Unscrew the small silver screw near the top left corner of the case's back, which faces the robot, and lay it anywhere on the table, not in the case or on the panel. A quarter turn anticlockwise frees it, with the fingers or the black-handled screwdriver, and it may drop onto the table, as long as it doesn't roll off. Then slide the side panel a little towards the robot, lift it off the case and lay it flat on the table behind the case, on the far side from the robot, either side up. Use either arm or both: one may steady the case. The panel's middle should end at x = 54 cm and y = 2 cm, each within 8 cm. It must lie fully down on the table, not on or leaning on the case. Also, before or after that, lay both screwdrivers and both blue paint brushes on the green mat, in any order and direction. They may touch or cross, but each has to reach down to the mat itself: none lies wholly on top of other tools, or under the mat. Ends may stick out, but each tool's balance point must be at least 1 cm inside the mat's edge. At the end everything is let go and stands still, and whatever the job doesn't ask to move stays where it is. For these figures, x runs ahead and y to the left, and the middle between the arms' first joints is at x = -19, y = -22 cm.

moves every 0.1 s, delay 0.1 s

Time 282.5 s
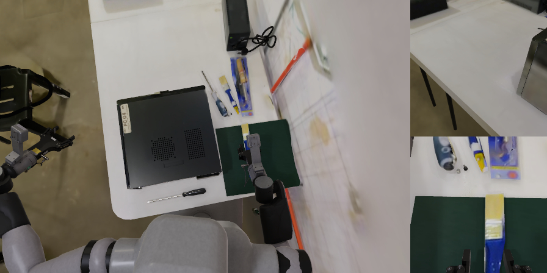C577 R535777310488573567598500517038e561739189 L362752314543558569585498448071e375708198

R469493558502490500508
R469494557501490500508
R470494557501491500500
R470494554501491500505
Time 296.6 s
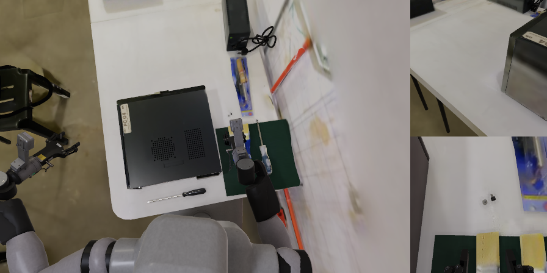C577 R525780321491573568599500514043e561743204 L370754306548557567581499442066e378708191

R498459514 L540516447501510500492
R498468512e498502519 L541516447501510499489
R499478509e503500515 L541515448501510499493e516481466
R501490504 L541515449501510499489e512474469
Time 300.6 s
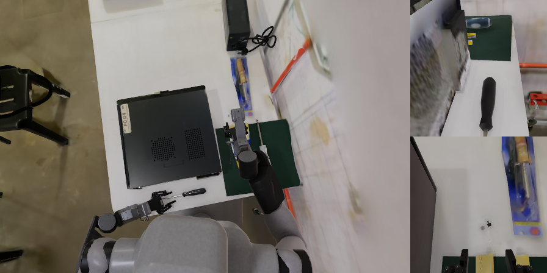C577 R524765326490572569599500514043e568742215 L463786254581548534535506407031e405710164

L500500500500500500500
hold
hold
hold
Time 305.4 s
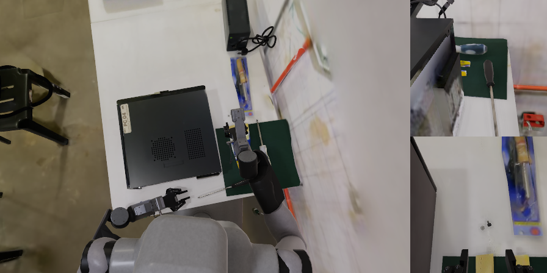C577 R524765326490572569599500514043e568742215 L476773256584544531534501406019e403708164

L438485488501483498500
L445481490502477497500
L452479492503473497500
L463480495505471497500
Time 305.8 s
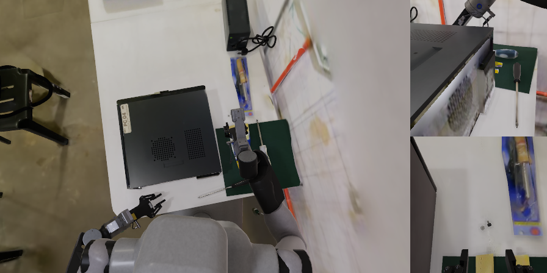C577 R524765326490572569599500514043e568742215 L453765253575537555558503419019e408691154

L471480498507470498500e566477479
L479481502509470498500e569484486
L483483505510470499500
L490486505510472500500
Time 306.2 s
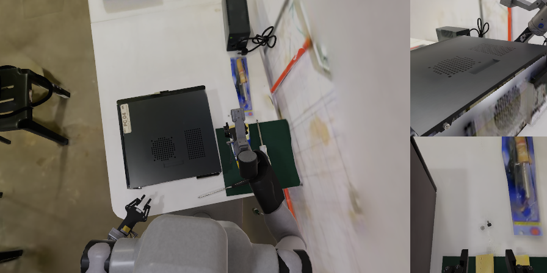C577 R524765326490572569599500514043e568742215 L441756254546526585586510450019e431681147

L493488506510472501500e534491501
L494489506510475500500e508493500
L500490503509480499500
L500491504508481500500
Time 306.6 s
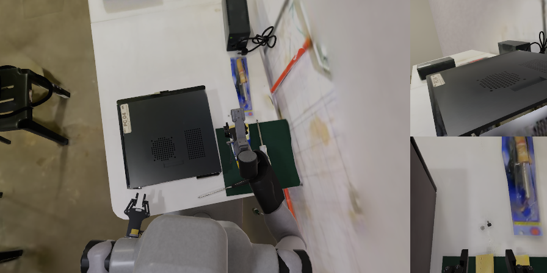C577 R524765326490572569599500514043e568742215 L438750257510512599598517488019e444680147

L498490506509480500500e498512501
L500492505507484500500e496514501
L503496504505490499500
L501498502503495499500
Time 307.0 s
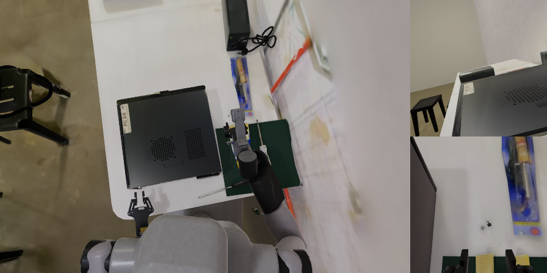C577 R524765326490572569599500514043e568742215 L437746258485501599597518515019e445683147

Le497503500
Le494501499
hold
hold
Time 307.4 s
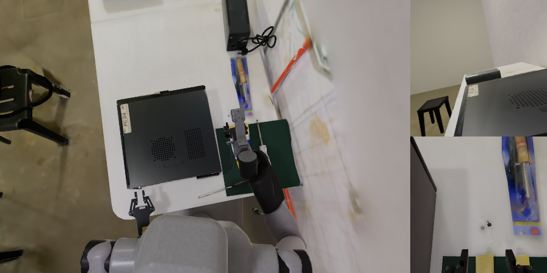C577 R524765326490572569599500514043e568742215 L437746259482500598597517518019e445684147

hold
L500501503
L500501506
L500499506e478507499
L499498505e471507499
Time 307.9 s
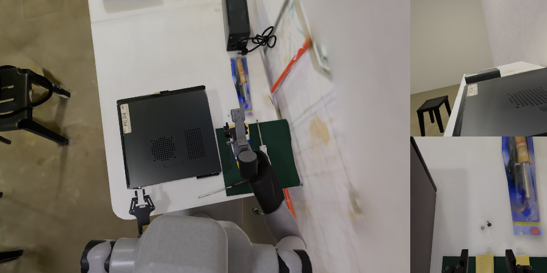C577 R524765326490572569599500514043e568742215 L436747260481500598597518519019e444685147

L502498506
L501499505
L500499504e478506501
L499499504e472507502
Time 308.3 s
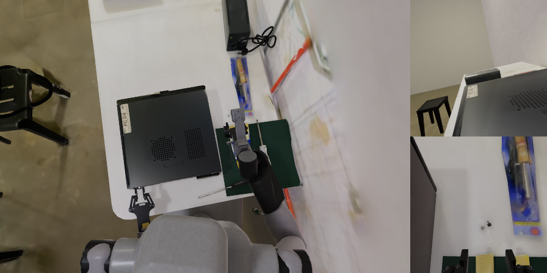C577 R524765326490572569599500514043e568742215 L436747262480500598597518519019e436688147

L502498506
L500499505
L500500500
hold
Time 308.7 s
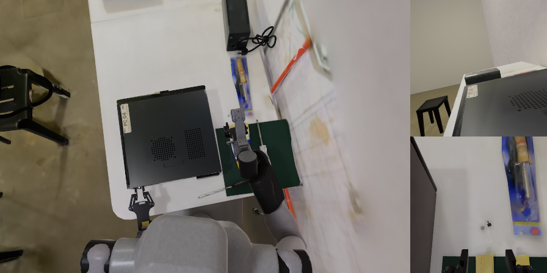C577 R524765326490572569599500514043e568742215 L436747263482500598597517518018e431690148

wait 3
L500500501500500500494
L500499502499500500494
L499499502499500500491e478504503
L499498502500500500494e471506505
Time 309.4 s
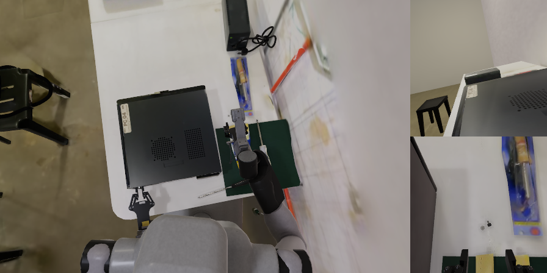C577 R524765326490572569599500514043e568742215 L436747263481500598597518518012e430690148

L502498502501501500490
L500498501501500500494
L500498501500500500495
L500498501500500500495
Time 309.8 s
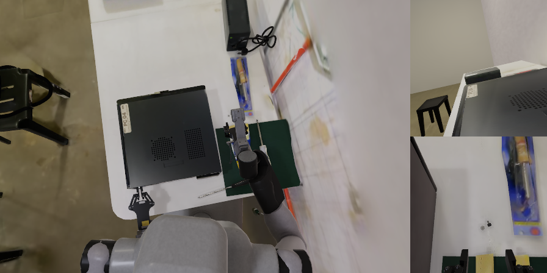C577 R524765326490572569599500514043e568742215 L436747263482501598597518518006e424691149

L500498501501500500495
hold
hold
hold
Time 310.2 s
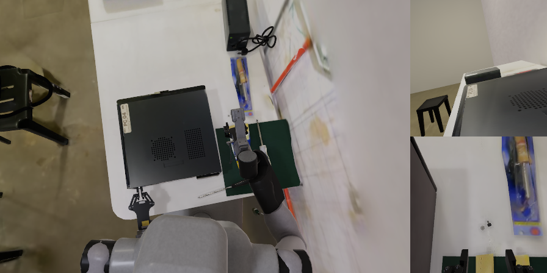C577 R524765326490572569599500514043e568742215 L436747263482501598597518518006e423692149

hold
L500499501501500495495
L500499501502500491495
L500499500504500481495e474507508
L500499500505500473495e465510512
L500499500506501469495
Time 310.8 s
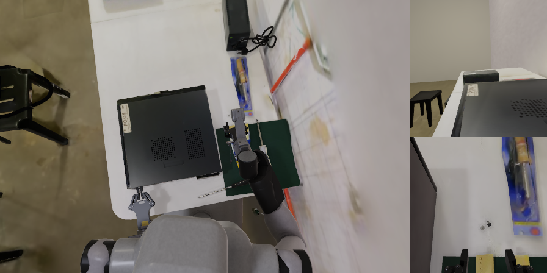C577 R524765326490572569599500514043e568742215 L436747263482501598598496518006e417693151

L501499500506501468495
L501499500506500469495
L501499500506500469495
L501499500505501475495
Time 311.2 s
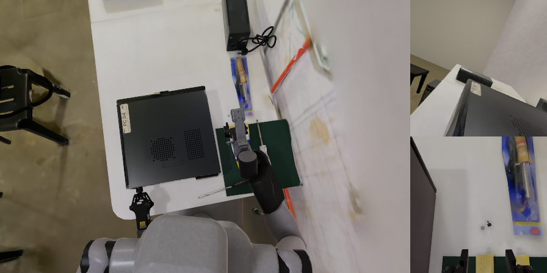C577 R524765326490572569599500514043e568742215 L436747263481501598585451517006e404698158

L502499501504501482495
L502499501504501484495e527488479
L501499499503500484495e524488481
L501499498503500481495e512492490
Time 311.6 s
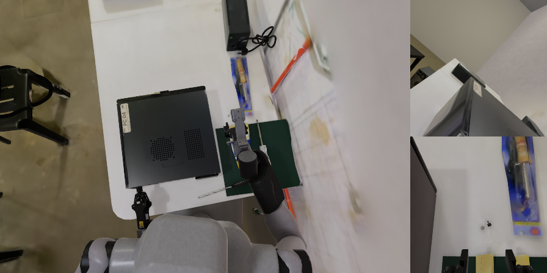C577 R524765326490572569599500514043e568742215 L436746264482501598566426512006e401699160

L501500498504500481495
L501500498504500481495
L501500499504501481495e491501505
L501500499504501477495e500495498
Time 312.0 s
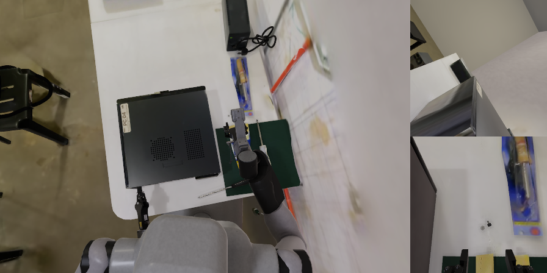C577 R524765326490572569599500514043e568742215 L436746263482500598544411508006e401698159

L500500499504500474495
L500500499505500472495
L500501499505500471495e508491492
L500501499503500479495e505494495
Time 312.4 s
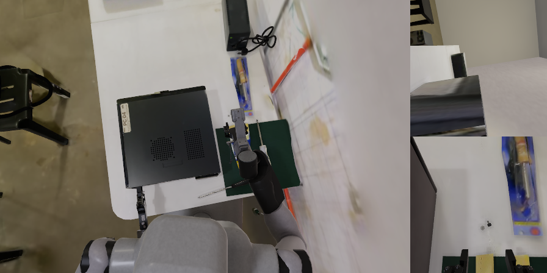C577 R524765326490572569599500514043e568742215 L436746263482500598506400501006e401696158

L500501498502500488495
L500501496501500494495
L500502495
L501502492
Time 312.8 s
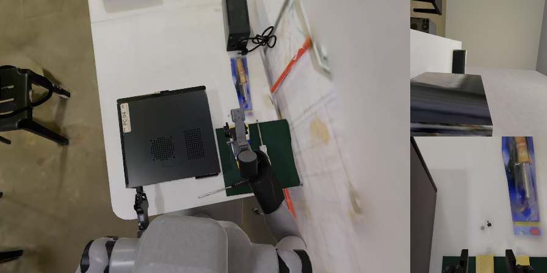C577 R524765326490572569599500514043e568742215 L436746263482500598490401498006e403694157

L502502490
L501503492
L501504495
L500503497
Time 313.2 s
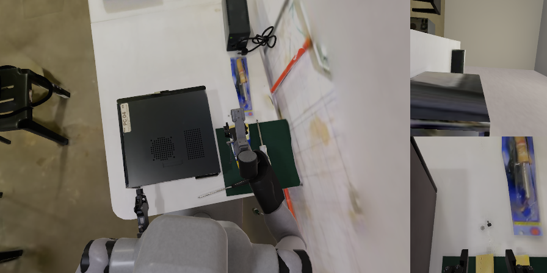C577 R524765326490572569599500514043e568742215 L437745261482499598490401497006e403693157

L500503497
L500503497
L500503497
L500503498
L500502498
hold
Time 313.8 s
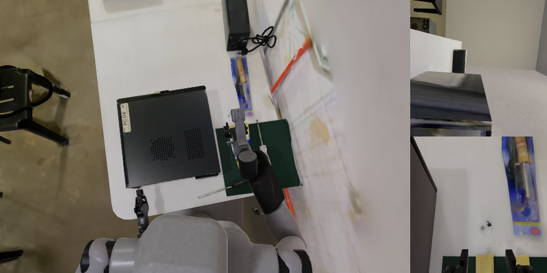C577 R524765326490572569599500514043e568742215 L437746261482500598490401498006e403693156

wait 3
L499509494497502506495
L499519488495503513495
L496522489492506520495
L493521494489507524495
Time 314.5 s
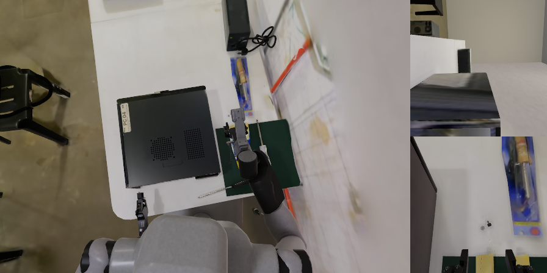C577 R524765326490572569599500514043e568742215 L436751257485503599502400504006e401692157

L491519497489508526495
L492519497489508526495
L493517497490508524495
L494515498492507522495e498494499
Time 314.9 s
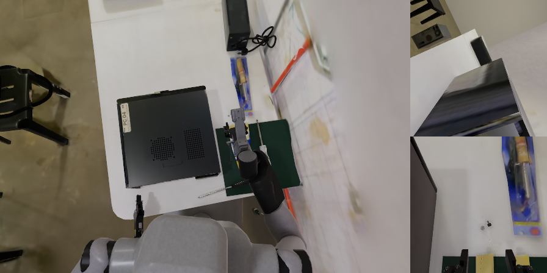C577 R524765326490572569599500514043e568742215 L433760255493518598544412519006e394691161

L494515499492507521495e512490488
L488517496491504521495
L489517497491505523495
L489518497490506525496
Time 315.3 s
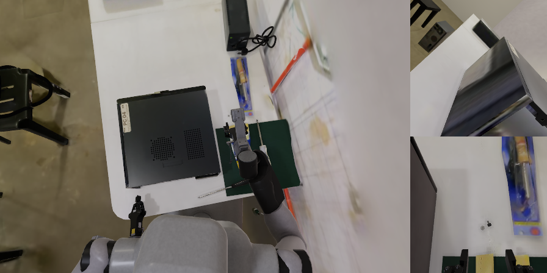C577 R524765326490572569599500514043e568742215 L431766254496527596569431522006e396688159

L487518496489506526495e523491484
L487519496489506526496e523494486
L487518497489505526496
L488518497490506526496
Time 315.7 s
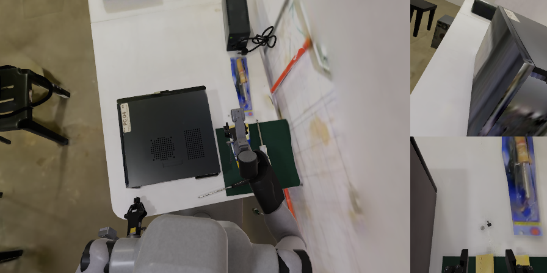C577 R524765326490572569599500514043e568742215 L428775253493540591591466522006e404686154

L489519498491505523496
L489522498492504521496
L494517501496502512495e501514503
L497513502e494513506
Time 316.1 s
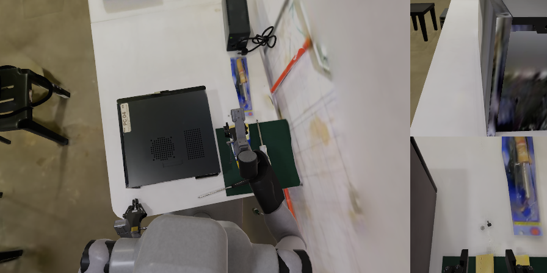C577 R524765326490572569599500514043e568742215 L424783251486549586599499517006e411688152

L501507503501501500515
L500502502501501500515
L500499502500501500512
L500499502
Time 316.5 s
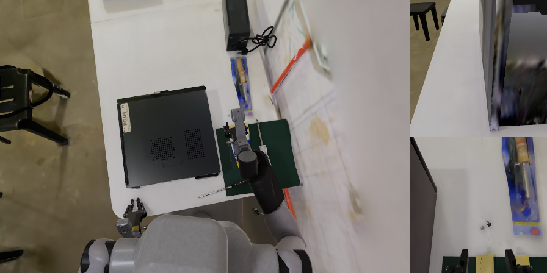C577 R524765326490572569599500514043e568742215 L424786251485549586599500517018e409691153

L500499502
hold
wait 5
L500495501
L500490500
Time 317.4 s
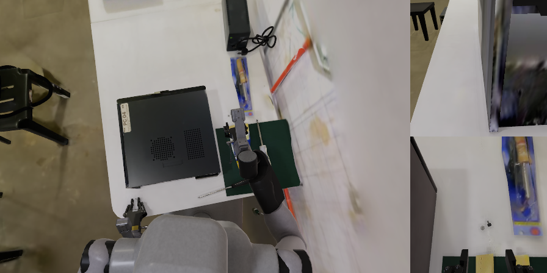C577 R524765326490572569599500514043e568742215 L424785252486549586599500516020e408690154

L495487502499507494500
L491487505499514488500
L487489511500521486500e429472543
L487494512500524484500e429476556
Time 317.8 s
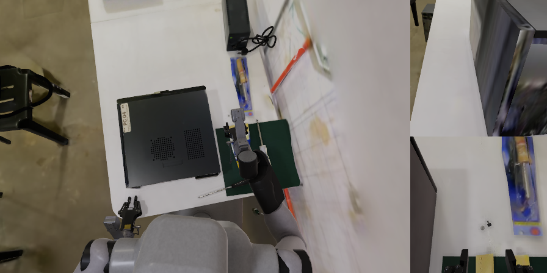C577 R524765326490572569599500514043e568742215 L422781254503550587599487504020e395683159

L487486520507524486500
L486477526513522488500
L487469531518519490500
L488462535522516491500
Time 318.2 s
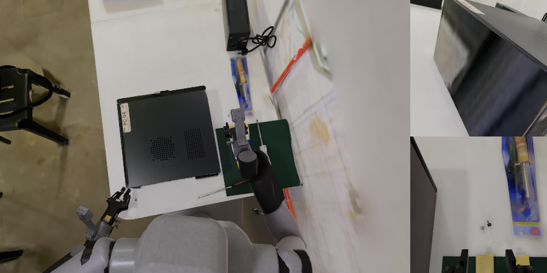C577 R524765326490572569599500514043e568742215 L417772263541532585589467470020e375679178

L490457537524513492500e503527502
L492456538525511493500e511536492
L492453541526509492500
L499452541526512493500
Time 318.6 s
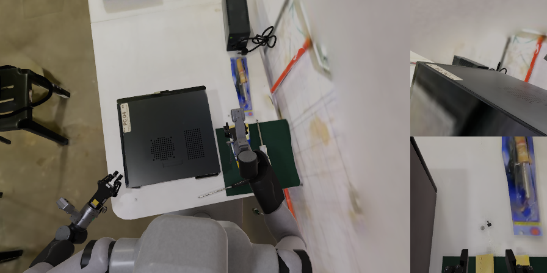C577 R524765326490572569599500514043e568742215 L415754277560496580576471442020e374688184

L512457537521518496500
L522460534518522498500e496529534
L532469526511525502500e493518539
L539477520506526505500
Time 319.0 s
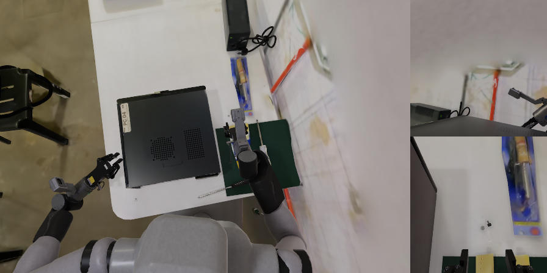C577 R524765326490572569599500514043e568742215 L422737290579473555554486417020e372701195

L545486511501528509500
L547493506497527511500
L547497501495525514500
L547498499495524515500
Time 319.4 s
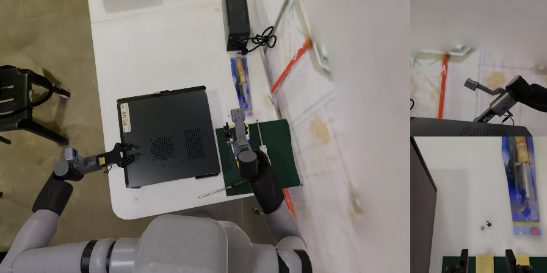C577 R524765326490572569599500514043e568742215 L440733294597486520519488403020e369702211

L544499497495522518500
L542498496495520520500e499495533
L536498494496515523507e497489529
L531499492498513526507
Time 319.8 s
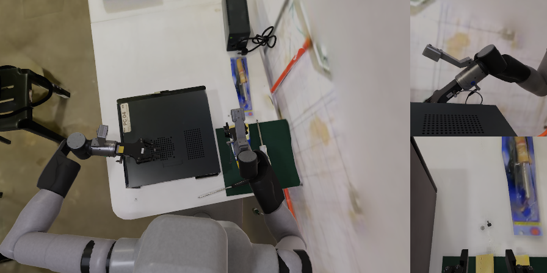C577 R524765326490572569599500514043e568742215 L458735291598516490494479402021e368701224

L525499490500510527510
L521497491502507527506
L515498488503504528509
L512497488505502528506
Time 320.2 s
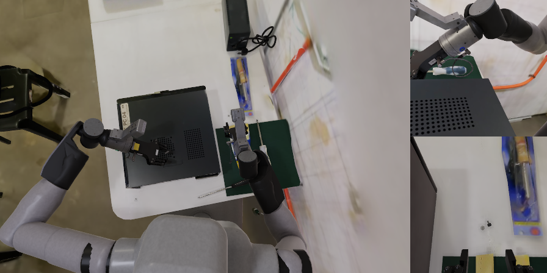C577 R524765326490572569599500514043e568742215 L466737287581554478492473404032e369698233

L508497487506501528510e503489526
L506496487507500527507e507489532
L503497491506500522507
L505496492505501515500
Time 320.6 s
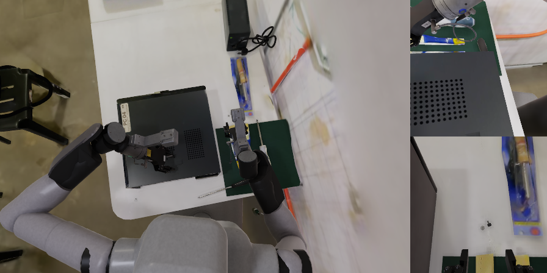C577 R524765326490572569599500514043e568742215 L468737282553583484504478403043e370693243

L503498495504500511500
L503499494503500509500e498448520
L496500499504500511500
L494500501504500512500
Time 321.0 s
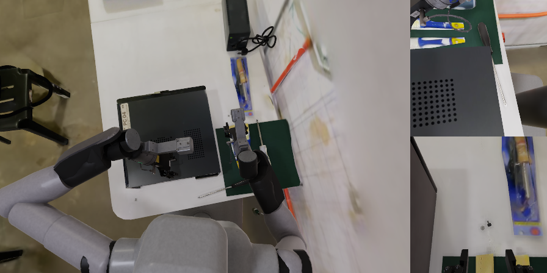C577 R524765326490572569599500514043e568742215 L469737279539591486508482402045e372682252

L496499500504499512507
L497499500505500512507
L497500499505500514507
L497501497505500515500
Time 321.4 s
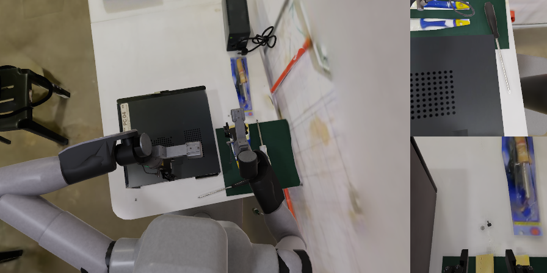C577 R524765326490572569599500514043e568742215 L469737277522597491513488402053e379658261

L496501497505500517505
L497502495505499518500
L497508497505500516505e555448515
L498513498504501514500e556453509
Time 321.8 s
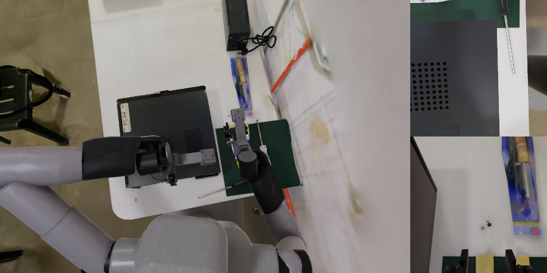C577 R524765326490572569599500514043e568742215 L468738274503600495516495401058e392642268

L496509502503500509500
L497503503502501503500
hold
hold
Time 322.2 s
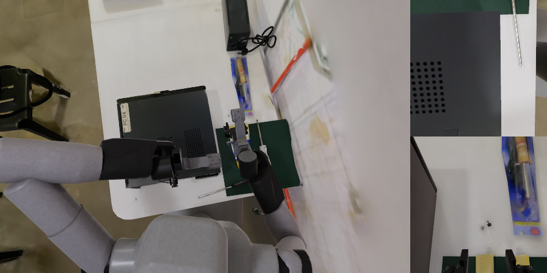C577 R524765326490572569599500514043e568742215 L468741274493600498516500401060e405632270

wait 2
L500503500
L500505500
L500507500e511490498
L500506499e513487497
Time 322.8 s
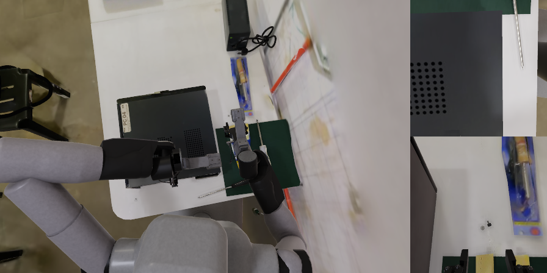C577 R524765326490572569599500514043e568742215 L468742274494600498516499401060e405632270

L498504501
L499504500
L499504500
L500504500e508494499
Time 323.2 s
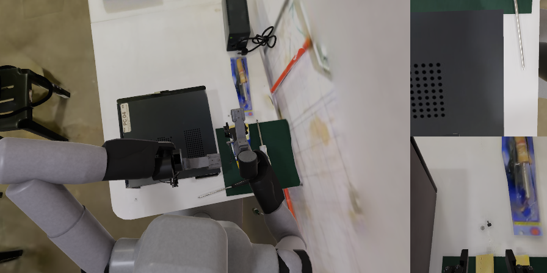C577 R524765326490572569599500514043e568742215 L467743275493600499516500401060e408629269

L500505499e510493499
L499504501
L500500500
hold
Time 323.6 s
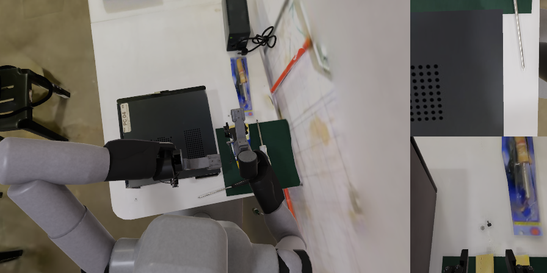C577 R524765326490572569599500514043e568742215 L468744274493600499516500401060e410628269

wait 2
L500500500500500500493
L500500500500500500493
L500500500500500500460
L500500500500500500460
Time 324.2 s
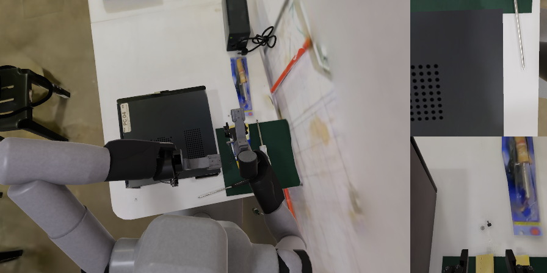C577 R524765326490572569599500514043e568742215 L468744275493600499516500401052e411627269

L500500499500500500460
L500500499500500500460
L500500499500500500460
L500500495
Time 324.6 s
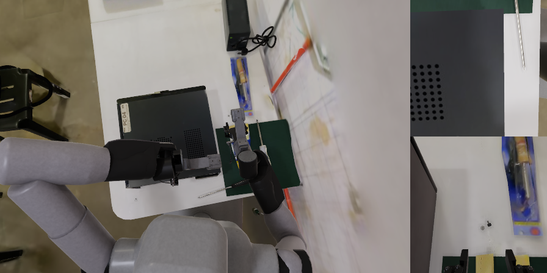C577 R524765326490572569599500514043e568742215 L468744275493600499516500401050e411627269

L501500491
L502500488
L502500486
L501494494
